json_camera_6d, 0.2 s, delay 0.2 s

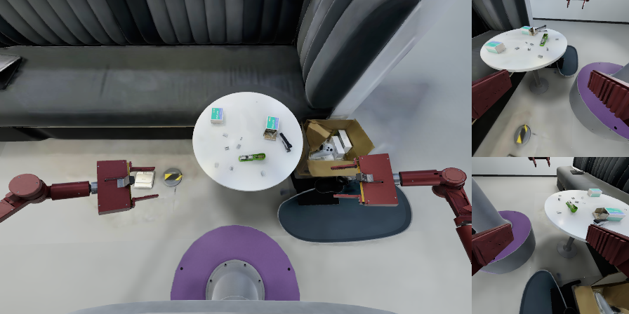R 352 86 715, -88 10 47, 8 -93 36, 92. L -290 88 710, 84 -4 54, 26 90 -34, 92. Base. Head 0 69. Camera 824, 0 -36 -93
{"right": {"position": [0.352, 0.086, 0.715], "rotation": [-0.471, -0.349, -0.810, 0.079, -0.931, 0.356], "gripper": 0.092}, "left": {"position": [-0.290, 0.088, 0.710], "rotation": [0.471, -0.429, -0.770, 0.260, 0.902, -0.344], "gripper": 0.092}, "base": [0.000, 0.000, 0.000], "head": [0.000, 1.198]}

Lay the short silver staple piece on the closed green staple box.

{"right": {"position": [0.352, 0.086, 0.714], "rotation": [-0.471, -0.349, -0.810, 0.080, -0.931, 0.355], "gripper": 0.092}, "left": {"position": [-0.290, 0.088, 0.710], "rotation": [0.471, -0.429, -0.771, 0.260, 0.902, -0.344], "gripper": 0.092}, "base": [0.020, 0.000, -0.008], "head": [0.000, 1.198]}
